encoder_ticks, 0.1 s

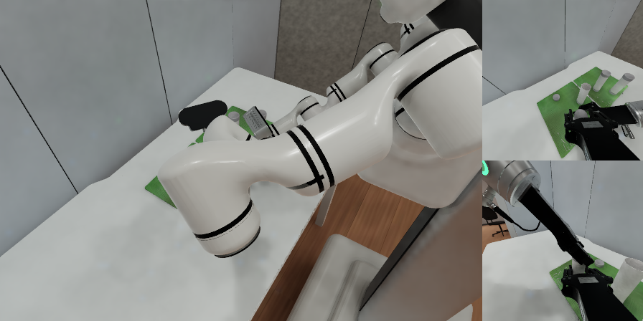R joints 36 129 47 39 -4 12 -150, 406 141 76, 53 74 -42, 81 -59 0, 36. L joints -35 -73 149 102 -25 -30 -53, 408 140 135, 53 -36 -76, -56 -83 0, 48. Camera 22 571 747, 37 -57 -73, -84 -54 0
2462,3520,2588,2490,2001,2181,340,36,1645,1213,3744,3207,1759,1705,1449,48

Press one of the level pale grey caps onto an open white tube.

2463,3517,2587,2490,2002,2182,342,53,1634,1269,3733,3273,1727,1682,1438,49
